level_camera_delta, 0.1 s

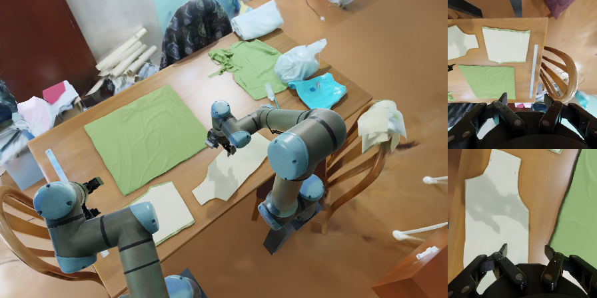R -11 1228 715, 0 100 0, -78 0 62, 87. L -435 857 343, -29 87 39, -80 1 -60, 88. Camera 1276, 0 86 50, 100 0 0

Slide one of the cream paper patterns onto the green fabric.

R500504501500500500460
